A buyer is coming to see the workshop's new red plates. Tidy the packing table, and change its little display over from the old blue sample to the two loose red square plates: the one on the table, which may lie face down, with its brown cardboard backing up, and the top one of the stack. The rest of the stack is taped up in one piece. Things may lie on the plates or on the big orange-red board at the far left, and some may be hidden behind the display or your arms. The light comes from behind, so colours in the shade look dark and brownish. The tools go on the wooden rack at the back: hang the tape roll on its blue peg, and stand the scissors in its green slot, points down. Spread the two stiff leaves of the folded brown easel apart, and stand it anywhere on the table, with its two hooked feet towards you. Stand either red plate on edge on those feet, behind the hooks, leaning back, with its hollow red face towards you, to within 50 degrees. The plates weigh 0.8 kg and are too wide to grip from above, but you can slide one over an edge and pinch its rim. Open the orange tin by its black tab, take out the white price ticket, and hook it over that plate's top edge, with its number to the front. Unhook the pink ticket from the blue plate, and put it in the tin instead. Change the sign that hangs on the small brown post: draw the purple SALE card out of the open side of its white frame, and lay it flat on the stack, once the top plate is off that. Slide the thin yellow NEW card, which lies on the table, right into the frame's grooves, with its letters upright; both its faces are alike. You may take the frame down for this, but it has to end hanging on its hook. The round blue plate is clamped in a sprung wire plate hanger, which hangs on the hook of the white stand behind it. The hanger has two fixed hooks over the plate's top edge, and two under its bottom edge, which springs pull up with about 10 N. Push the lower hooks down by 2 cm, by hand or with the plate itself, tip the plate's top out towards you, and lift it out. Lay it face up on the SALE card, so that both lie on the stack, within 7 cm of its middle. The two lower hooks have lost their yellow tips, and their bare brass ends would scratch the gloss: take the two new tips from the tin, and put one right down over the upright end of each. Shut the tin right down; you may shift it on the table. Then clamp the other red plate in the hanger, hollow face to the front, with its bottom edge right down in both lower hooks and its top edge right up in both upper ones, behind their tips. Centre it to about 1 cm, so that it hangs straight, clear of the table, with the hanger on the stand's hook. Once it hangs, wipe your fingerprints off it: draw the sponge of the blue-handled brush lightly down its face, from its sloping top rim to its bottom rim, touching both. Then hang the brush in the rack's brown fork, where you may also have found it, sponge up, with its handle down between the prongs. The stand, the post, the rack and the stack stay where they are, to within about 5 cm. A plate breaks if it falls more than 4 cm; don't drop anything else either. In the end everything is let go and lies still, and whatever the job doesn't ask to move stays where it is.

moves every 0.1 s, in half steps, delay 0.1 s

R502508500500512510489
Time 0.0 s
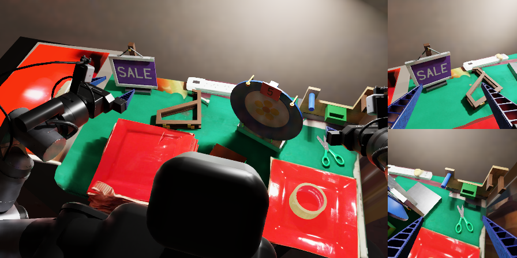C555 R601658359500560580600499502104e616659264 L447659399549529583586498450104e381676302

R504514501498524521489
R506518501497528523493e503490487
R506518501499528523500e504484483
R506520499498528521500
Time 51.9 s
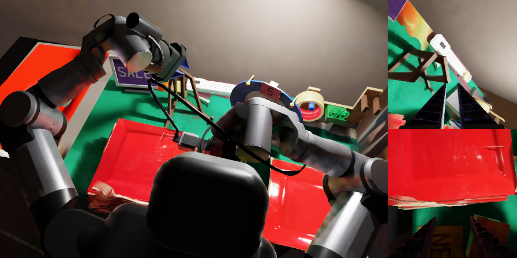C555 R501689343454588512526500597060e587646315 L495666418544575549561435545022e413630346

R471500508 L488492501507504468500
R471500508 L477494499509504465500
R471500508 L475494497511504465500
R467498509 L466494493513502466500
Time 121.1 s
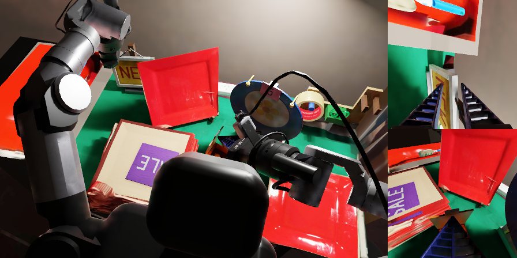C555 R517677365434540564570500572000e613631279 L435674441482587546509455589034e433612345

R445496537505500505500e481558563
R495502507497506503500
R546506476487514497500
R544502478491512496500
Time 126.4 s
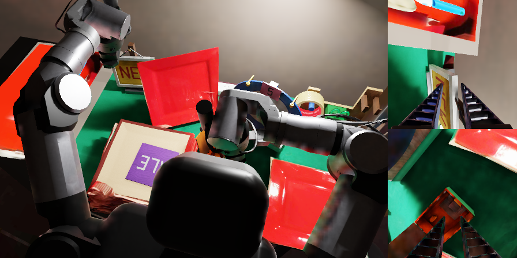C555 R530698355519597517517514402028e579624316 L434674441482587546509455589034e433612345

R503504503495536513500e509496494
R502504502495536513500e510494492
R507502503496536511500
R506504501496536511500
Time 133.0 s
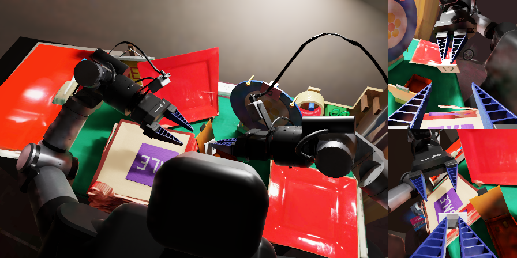C555 R512661349416540537554553565020e614643278 L498660353585523453464461416071e406670339

R495490497515480501490
R495490497514482499490 Le492490500
R495490497515482501490 Le492488500
R495490495516478501490
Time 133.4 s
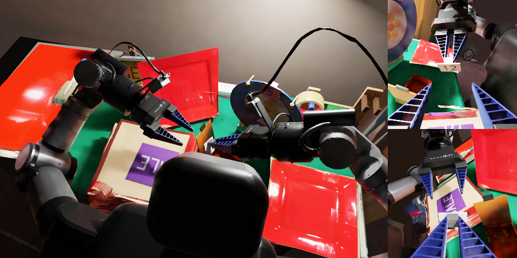C555 R511659348412537530545546577020e613647281 L498660353585523453463461416071e406670339

R495492497515482501490
R498494500508492500490
hold
hold
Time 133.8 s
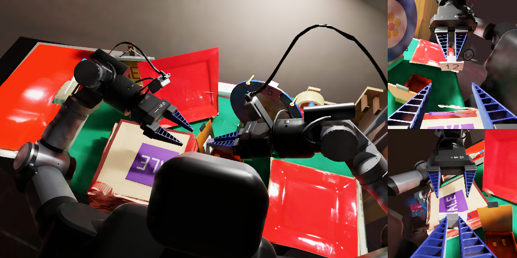C555 R510658348409534524537539584020e612650284 L498660353585523453464461416071e405670339

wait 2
L522506489
L540510479
L541512473
L525508482
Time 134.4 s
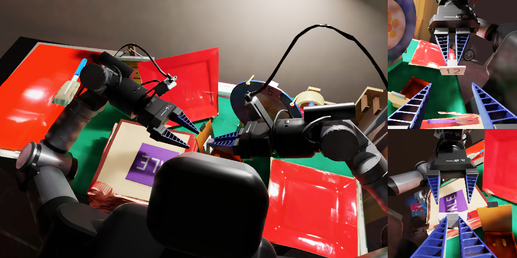C555 R511658348409535524537539584020e612650284 L503661350585523453464461415071e406671339

L519508486
L522506487500502500500
L519506486
L514504491
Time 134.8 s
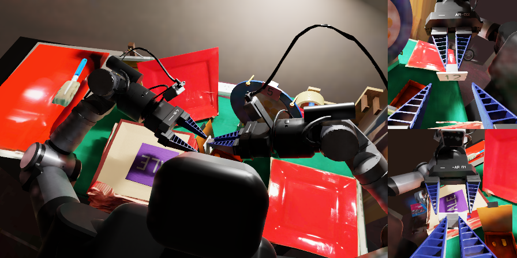C555 R511658348409535524537539584020e612650284 L507663348585523452463461416071e408672340

L512504491
L512504491
L512504491
L511504494
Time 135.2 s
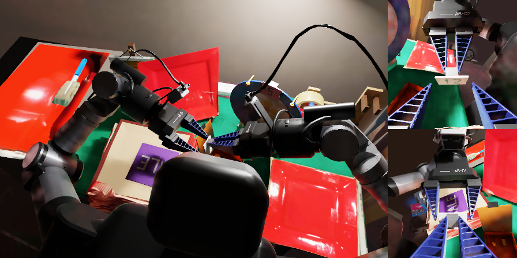C555 R511658348409535524537539584020e612650284 L510663346585523452463461416071e409673340

L511504494
L509502494
L505500495500500500460
L503500497500500500460
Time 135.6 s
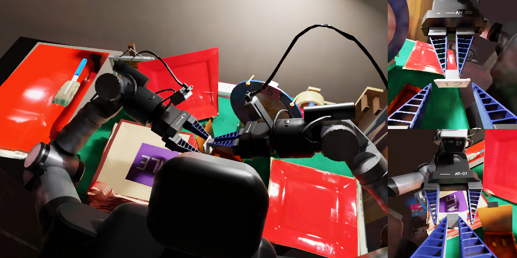C555 R511658348409535524537539584020e612650284 L511664346585523452463461416064e410673340

L502502498500500500460
L500502498500500500460
L500502498500500500460
L500502500500500500460
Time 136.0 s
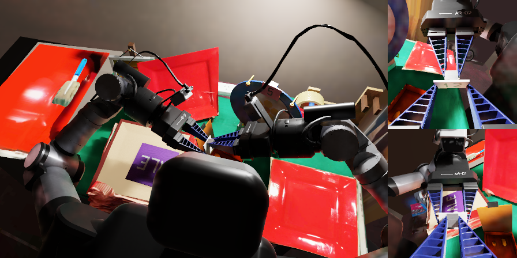C555 R511658348409535524537539584020e612650284 L512664345585523452463461416052e410673340

R500498500500500500518 L500502500
R500498500500500500518
R500500500500500500514
hold
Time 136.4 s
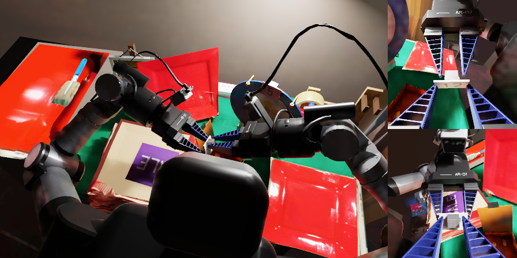C555 R510658348409535524537539584035e612650284 L512664345585523452463461416052e410673340

hold
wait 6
R528488496503500497500 L487494517499492504490
R556478492509502494500 L475488536500482508490
R554478496509504494500 L475486536500482508490
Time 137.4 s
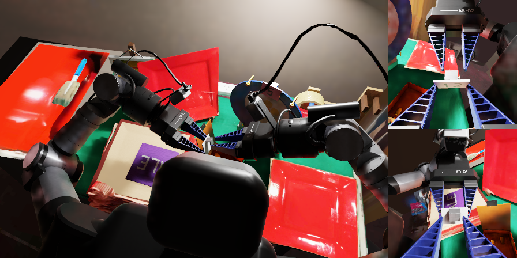C555 R514656347410535524537537585036e613649282 L510663348586524456467460414052e408672340

R532486505516508488524 L485488536498478511490
R518488515525510482524 L489488543499470515490
R511490514530510479514 L488486548499468516490
R511490514530510479500 L489486545499468516490
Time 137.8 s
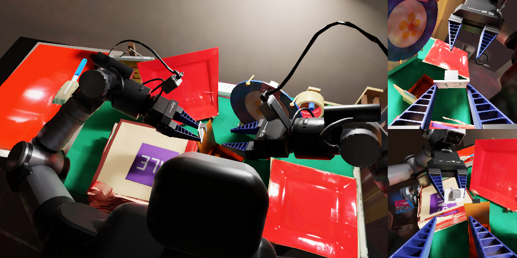C555 R521654349415540535545521587059e615644275 L507661357591532472488457411052e402666338

R513492512530510479500 L490484547499466516490
R512492510530510479500 L490484547499468516490
R514494509530510479500 L490484547499468516490
R514496509530510479500 L492484547499468516490
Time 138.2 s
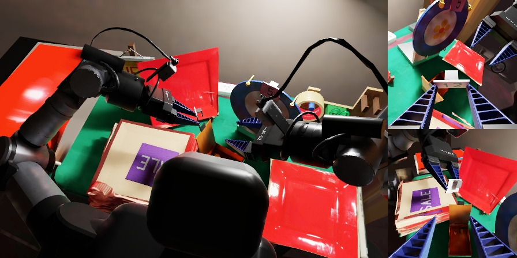C555 R524652352425542551553494584060e616637268 L504658367590543494515455412052e397656337

R516498509530510479500e500472461 L492484547499468516490
R516498507531510481500e498470462 L490486547499468516490
R518498508531508481500 L490486547501468516490
R521498510528506480500 L490486547501468516490
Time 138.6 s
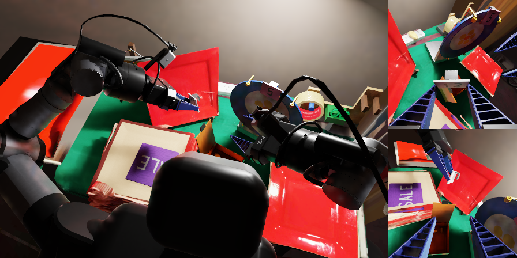C555 R528651355435539566557467575060e616629260 L502655378583553515541457420052e396646337

R523496513528504480500 L490484547499468516490
R523494513530502479500 L488484548499466516490
R527494512530500479500 L488482548499466516490
R527494512528498478500 L489484545499468516490e542474526
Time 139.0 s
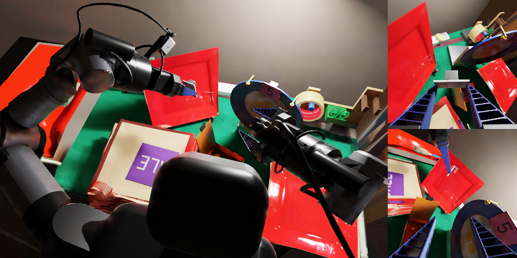C555 R533648359443531576552443563060e612619252 L499653388570563534565463433052e400638340

R531494512525498476500 L492482547499468515490e547476527
R531484512528496478500 L493482544499468515490
R531484510530496477500 L491482543499466515490
R533484509527498476500 L490482541501466514490
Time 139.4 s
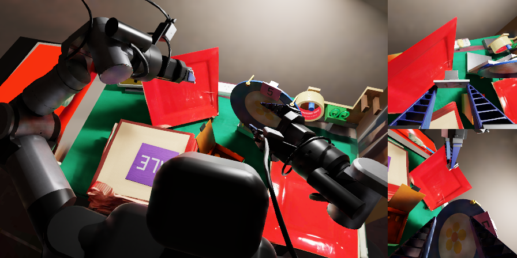C555 R540646362446524581539422550060e610614247 L496650398552570548583471452052e409632345

R528486506527498476500 L490484539501466514490
R528486506528498478500 L492486539499466515490
R526488507528500478500 L494488536499466513490
R524490507530502477500 L493490532501466512490
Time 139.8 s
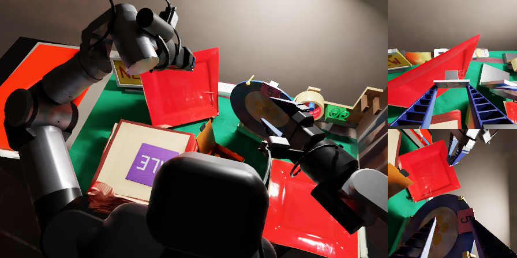C555 R546643363449517584523408532060e611618244 L494648406531575558595481475052e421626348

R522492507530502477500 L492494530501466514490
R520496506526502480500 L494496528501466514490e556460496
R513498503516502490500 L495498515500480508490e531464491
R509498504516502490500 L493496514502482508490
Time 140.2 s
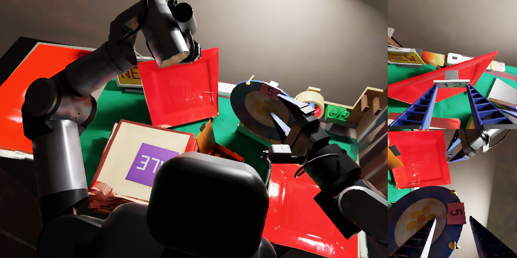C555 R550642365452507587508401513060e612622244 L493647411510577563599490497052e433620349

R509498504520502488500 L493500516502478508490
R511500504516502488500 L499502515500480508490
R507500503509500494500 L496500509499486504490
R505500503 L496500509501486504490e523480491
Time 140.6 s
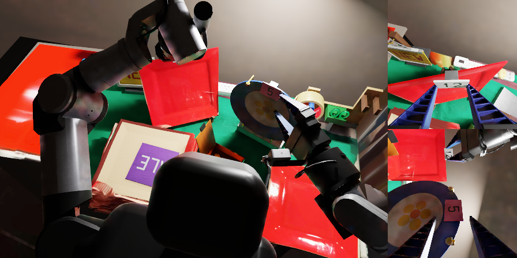C555 R552641366453501588500400501060e613623245 L492648414498577564599495510052e440617348

L496500511501484506490e528478490
L496500511502482508490
L496500511502482508490
L497500507501490504490
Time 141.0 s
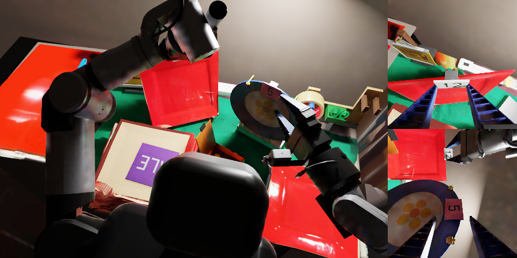C555 R553641366453500588500400500060e613623245 L491648416487576563598499521052e446615347

hold
L496498501
L498498500
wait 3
L494504499502496500490
L492512500502494498490
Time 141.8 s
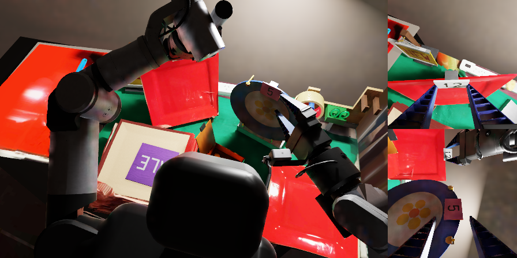C555 R553641366453500588500400500060e613623245 L491648417484576563597500524052e448615347

L492518502
L495518505
L497510505
L498510502
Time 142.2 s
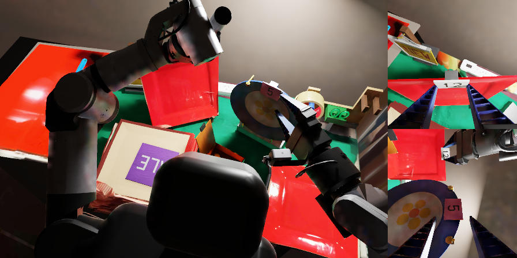C555 R553641366453500588500400500060e613623245 L490651417484576563597499526052e447616347

L498510500e495492497
L498514498e493490495
L498510498
L500510498
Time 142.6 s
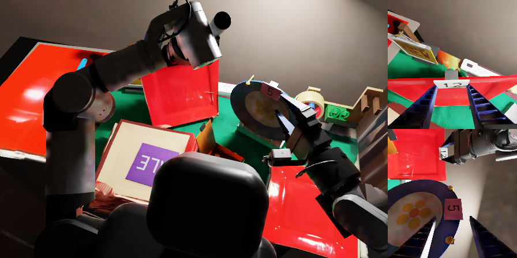C555 R553641366453500588500400500060e613623245 L490654417484576563596499526052e446615347

L500506500500500500519
L500504500500500500519
L500502500500500500516
hold
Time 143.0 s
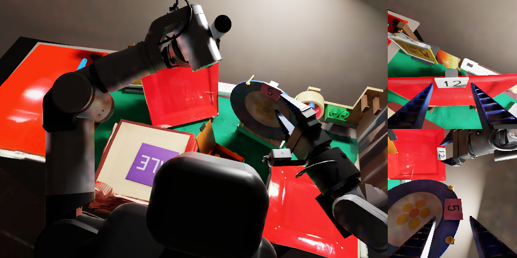C555 R553641366453500588500400500060e613623245 L490654416484576563596499526067e445615347

hold
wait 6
R494498520498502500500 L500476482500502500500
R489498541495502503500 L500452463502504500500
R485498542495500503500 L504442462504506499500
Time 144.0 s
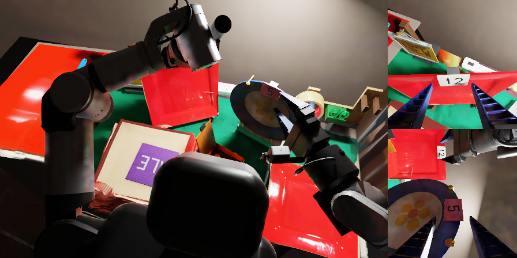C555 R552641369453501588501400502060e613622248 L490652414484576563597500526069e444614347

R486498540 L477462478510516498500
R482498539 L451476492516526499500
R489498523500500500460 L438486495518530498500
R497498507500500500460 L443488492518532500500
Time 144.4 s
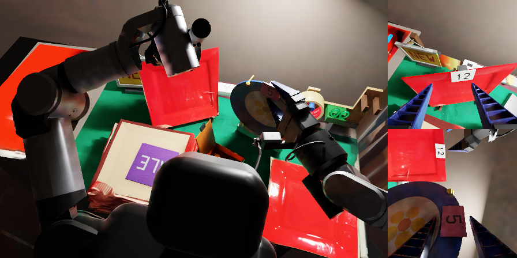C555 R549641376453502588502400504053e613621258 L483645411493571570599496513069e430612344

R500474498500500500460 L441488490518532500500
R497454495500500500463 L443490490518530500500
R470462484498498502463 L447494491516526499500
R441488474492498508463 L455496491514522499500
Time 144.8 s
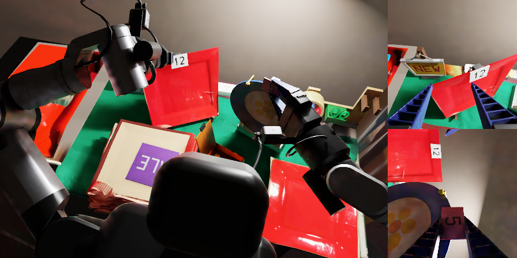C555 R548636376454503589503400504039e613620258 L471642409510561579599496490069e406615336

R430500470490496508490 L461496492512520499500
R429508485486496511490 L459496492512520499500
R429518501481498516490 L453496492514520499500
R435518504483498514490 L457498491512518499500
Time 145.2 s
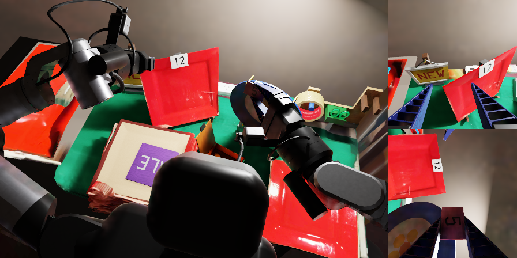C555 R535637373453507588511402514039e612618264 L462641408524552582597497474069e391618322

R448524507480502519490 L451498490514520499500
R454534512475506524490e484504569 L442496488518524500500
R464542514475510524490e484510569 L458498493510514500500
R479546515475514524490 L485502497
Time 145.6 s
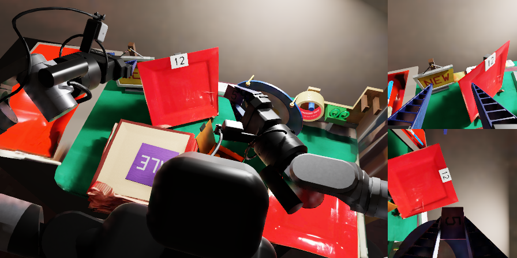C555 R525643375454515588526408529039e608616277 L453640406537543582591500459069e381619306

R490552512476520522490
R498554511478522521490
R501556504480524521490
R505556503481528518490
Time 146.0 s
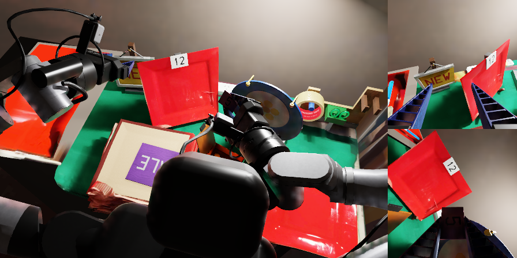C555 R524654378465523591546420538039e603618290 L452640406537543582591500459069e380619304

R502554498483528516490
R503552497485530516490e461532566
R505550495487530517490e457536565
R505550493485532518490
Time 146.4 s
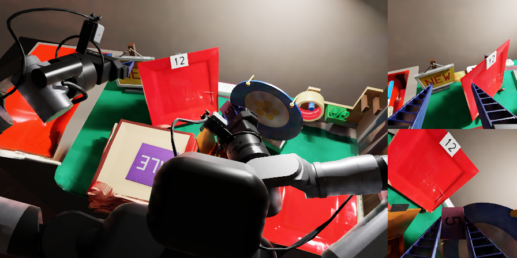C555 R525664378482529594564431534039e595622303 L452640406537543582591500459069e380619304

R506546490487532515490
R506542489489532517490
R510544488487532517490
R509542486488532519490
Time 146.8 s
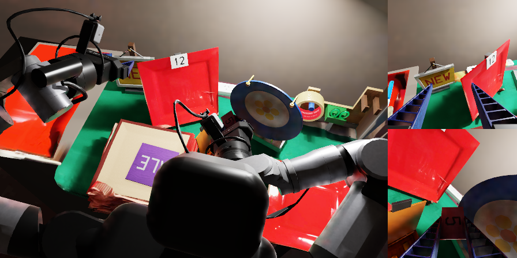C555 R527674376500537593579443522039e585627314 L452640406537543582591500459069e380619304

R511540485490532519490
R511540483488530519490e461498519
R511538483488530521490e466488514
R509530486492530520490
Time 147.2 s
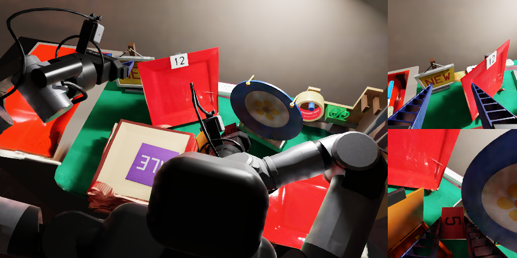C555 R529682373515546588590457507039e577631319 L452640406537543582591500459069e380619304

R510534481492530520490
R508534480493530522490e477500509
R506532478493530522490e477490507
R504526479494530522490
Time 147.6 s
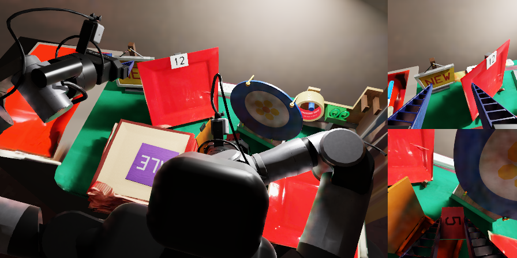C555 R531689369526554580595472487039e572631321 L452640406537543582591500459069e380619304

R501526477496530521490
R497526476497530523490e475490506
R493518477498528519490e472482504
R490512482499524515490
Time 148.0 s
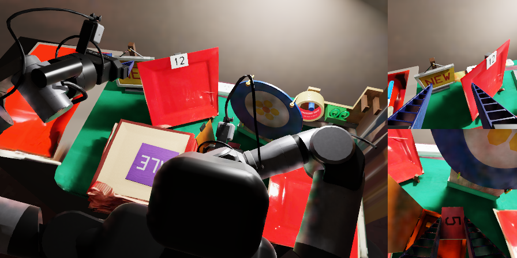C555 R531694364534560572593487467039e567631323 L452640406537543582591500459069e380619304

R493510485499520513490
R493508487500516510490e482480500
R494506489500514508490e479470496
R492504492499510506490
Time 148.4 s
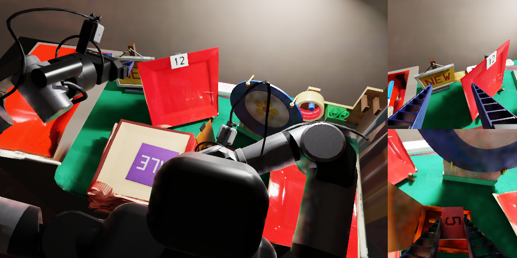C555 R529696361539564567588495454039e563629324 L452640406537543582591500459069e380619304

R494504491499510506490
R494506489499512506490e479474496
R494506491499510506490e478464493
hold
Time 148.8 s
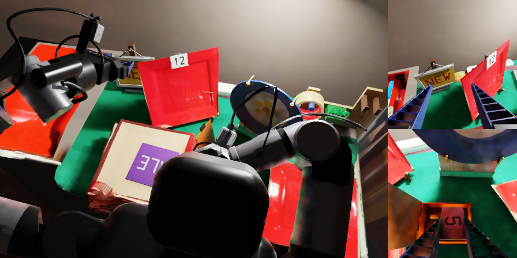C555 R528697359541566563584499446039e560625323 L452640406537543582591500459069e380619304

hold
hold
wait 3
R500512500
R500522500
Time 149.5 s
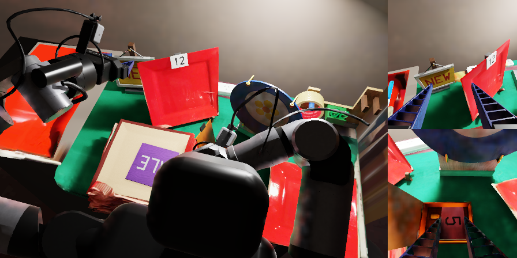C555 R527697359541566563584500446039e558623323 L452640406537543582591500459069e380619304

R500528500
R500524502e485492499
R500518500e483486498
R502506502
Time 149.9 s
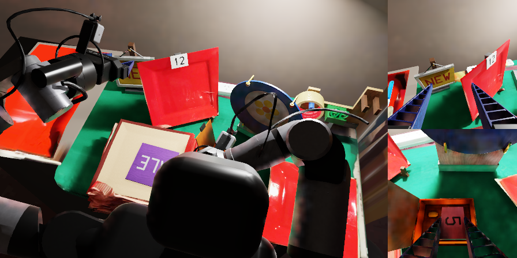C555 R527702359541566563584500446039e557623323 L452640406537543582591500459069e380619304

R502508500
R500510500
R498514500
R498514500
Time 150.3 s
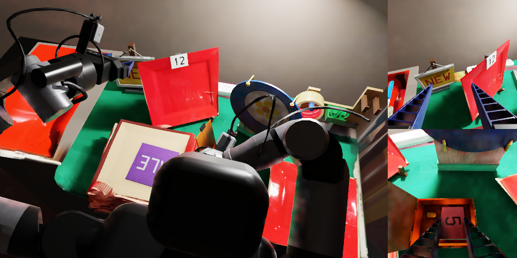C555 R528704359541566563584500446039e556623323 L452640406537543582591500459069e380619304

R500512500
R500508500500500500514e492496500
R500504500500500500509e492494500
R500498502500500500507
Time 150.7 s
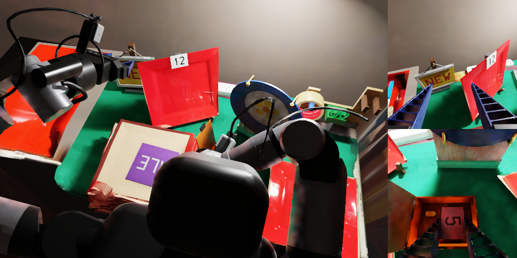C555 R528706359541566563584500446039e555624323 L452640406537543582591500459069e380619304

hold
hold
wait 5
R503462503497496497500
R507422505495490495500
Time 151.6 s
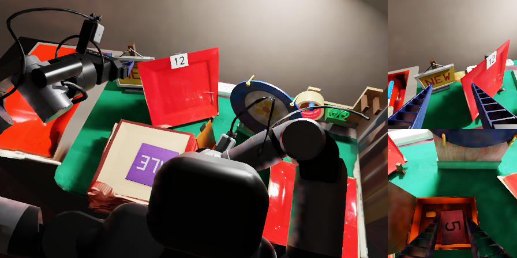C555 R528705359541566562584499446047e556622323 L452640406537543582591500459069e380619304

R517426531493482495484
R527456549486474493484
R522480536490484494491e549510491
R517472529493482495500e545514492
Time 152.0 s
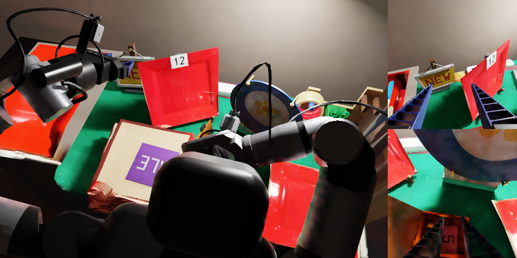C555 R532693365536569563591490459032e566615318 L452640406537543582591500459069e380619304

R515460532486472493500
R513440530489470494500
R504434520491468496500
R500428510493466495500e549498473
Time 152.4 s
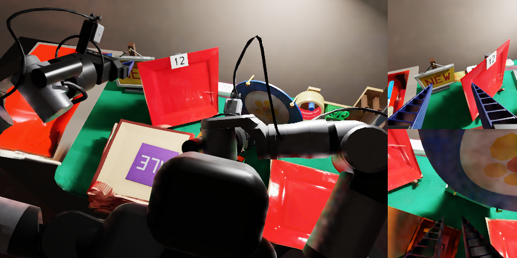C555 R535684371527573563596482480031e576614314 L452640406537543582591500459069e380619304

R499424504495466497500e550506475
R502428498496466499500
R505426497498466498500
R509424494499464496500
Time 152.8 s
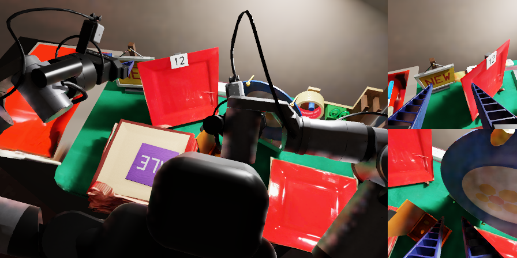C555 R535669371512576564597479507031e585613307 L452640406537543582591500459069e380619304

R513422493501464496500e544506466
R519422492503466497500e542514468
R522424489502466498500
R524422489502466498500
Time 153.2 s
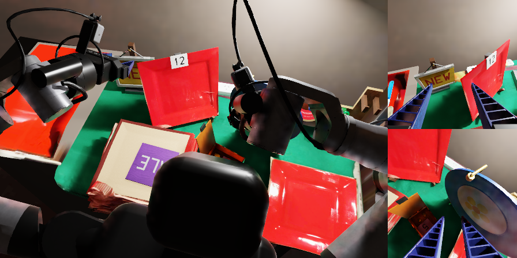C555 R538653369497575566591475533031e594613299 L452640406537543582591500459069e380619304

R526422488504466499500
R531432493503466497500
R534440497503466497500e522510477
R540456504502466498500
